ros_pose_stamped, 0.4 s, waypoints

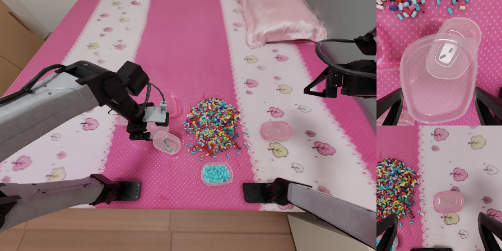R 269 -352 308, 45 0 -89, -2 -100 -1, 97. L 225 158 134, -5 -23 -97, -100 -4 6, 88. Camera 54 14 552, 40 1 -92, 1 -100 0
right_pose: {position: {x: 0.2690, y: -0.3517, z: 0.3076}, orientation: {x: -0.973, y: 0.008, z: -0.232, w: 0.001}}
right_gripper: {position: 0.0973}
left_pose: {position: {x: 0.2254, y: 0.1585, z: 0.1338}, orientation: {x: 0.719, y: -0.685, z: 0.062, w: 0.100}}
left_gripper: {position: 0.0878}

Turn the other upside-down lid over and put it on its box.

right_pose: {position: {x: 0.2690, y: -0.3527, z: 0.3066}, orientation: {x: -0.973, y: 0.010, z: -0.233, w: -0.001}}
right_gripper: {position: 0.0982}
left_pose: {position: {x: 0.2148, y: 0.1501, z: 0.1213}, orientation: {x: 0.563, y: -0.819, z: 0.059, w: 0.095}}
left_gripper: {position: 0.0833}
